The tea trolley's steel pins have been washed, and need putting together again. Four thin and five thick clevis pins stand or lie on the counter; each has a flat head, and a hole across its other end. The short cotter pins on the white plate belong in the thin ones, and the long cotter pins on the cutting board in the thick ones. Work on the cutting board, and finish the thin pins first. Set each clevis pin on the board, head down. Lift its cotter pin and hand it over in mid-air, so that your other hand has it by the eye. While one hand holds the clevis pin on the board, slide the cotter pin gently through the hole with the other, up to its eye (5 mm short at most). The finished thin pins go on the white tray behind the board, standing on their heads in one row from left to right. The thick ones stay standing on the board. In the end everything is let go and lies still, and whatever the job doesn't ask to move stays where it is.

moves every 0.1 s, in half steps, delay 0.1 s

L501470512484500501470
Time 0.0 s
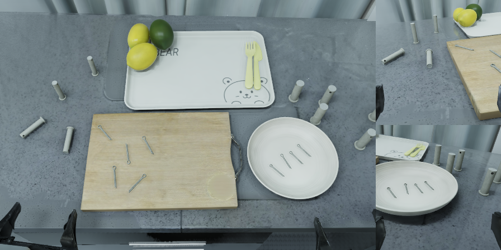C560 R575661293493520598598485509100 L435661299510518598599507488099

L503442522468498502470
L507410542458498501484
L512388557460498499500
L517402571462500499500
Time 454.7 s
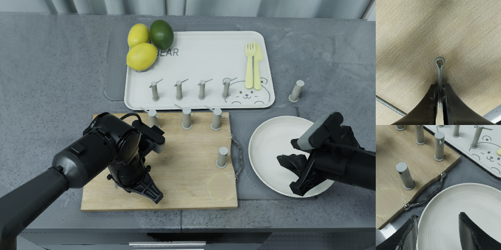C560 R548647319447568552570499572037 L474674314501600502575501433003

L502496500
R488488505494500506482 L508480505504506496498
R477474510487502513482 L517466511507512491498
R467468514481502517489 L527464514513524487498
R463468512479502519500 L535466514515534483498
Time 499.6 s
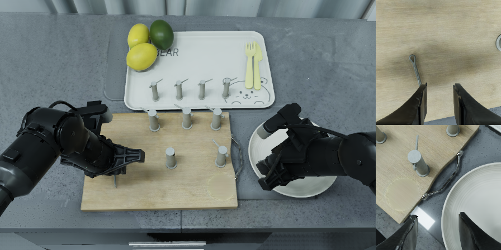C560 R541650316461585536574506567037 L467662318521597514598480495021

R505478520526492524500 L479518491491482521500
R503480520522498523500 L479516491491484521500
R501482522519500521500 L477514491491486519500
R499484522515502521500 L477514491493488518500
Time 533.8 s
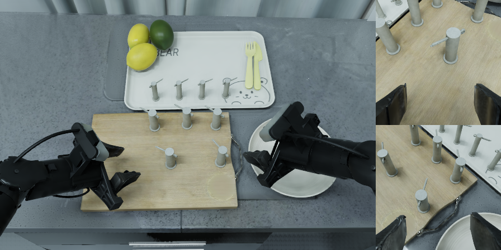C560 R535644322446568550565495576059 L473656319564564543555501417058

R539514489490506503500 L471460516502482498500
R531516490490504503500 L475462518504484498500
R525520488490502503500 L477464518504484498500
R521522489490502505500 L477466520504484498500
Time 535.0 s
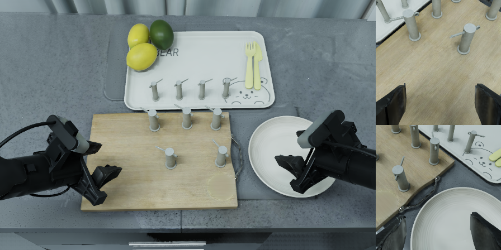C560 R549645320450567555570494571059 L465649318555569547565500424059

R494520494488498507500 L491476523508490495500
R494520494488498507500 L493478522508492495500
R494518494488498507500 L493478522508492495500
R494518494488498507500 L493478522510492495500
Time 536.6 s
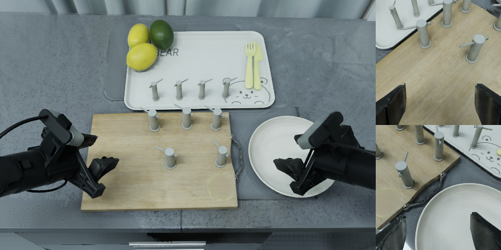C560 R548647320447568552569499572059 L464646321554566552568501427059

hold
hold
hold
hold
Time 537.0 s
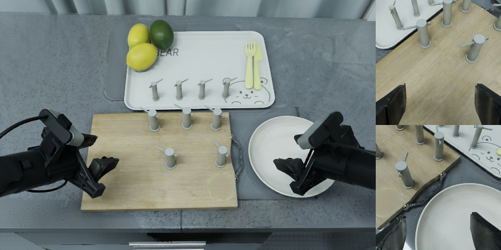C560 R548647320447568552569499572059 L464646321554566552568501427059

hold
hold
hold
hold
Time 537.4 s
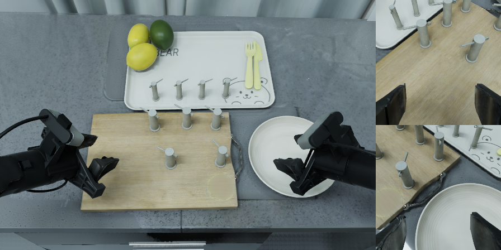C560 R548647320447568552569499572059 L464646321554566552568501427059

done
